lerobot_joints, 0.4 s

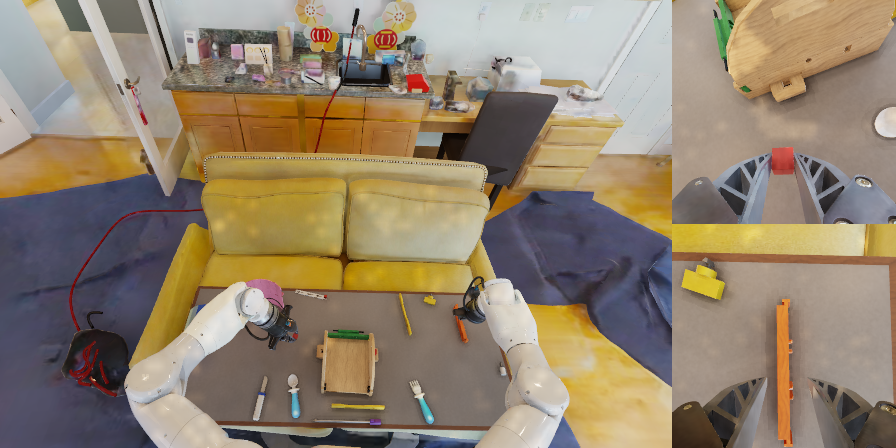R joints -15 -41 2 -46 77 59 12, 567 -430 275, 26 1 -97, 6 -100 0, 31. L joints 12 -32 5 -82 -20 -5 -60, 457 187 294, 5 -46 -88, -94 28 -20, 15. Camera -59 54 1451, 67 1 -74, 5 -100 3
{"right_j1.pos": -15.4, "right_j2.pos": -41.4, "right_j3.pos": 1.5, "right_j4.pos": -46.3, "right_j5.pos": 76.8, "right_j6.pos": 59.2, "right_j7.pos": 11.9, "right_grip.pos": 39, "left_j1.pos": 12.4, "left_j2.pos": -32.4, "left_j3.pos": 5.3, "left_j4.pos": -82.0, "left_j5.pos": -20.4, "left_j6.pos": -4.6, "left_j7.pos": -60.3, "left_grip.pos": 19}

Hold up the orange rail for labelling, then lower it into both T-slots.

{"right_j1.pos": -12.1, "right_j2.pos": -41.2, "right_j3.pos": -6.0, "right_j4.pos": -46.4, "right_j5.pos": 82.6, "right_j6.pos": 57.0, "right_j7.pos": 11.4, "right_grip.pos": 40, "left_j1.pos": 17.7, "left_j2.pos": -34.4, "left_j3.pos": 2.9, "left_j4.pos": -78.0, "left_j5.pos": -35.3, "left_j6.pos": -1.5, "left_j7.pos": -59.9, "left_grip.pos": 0}
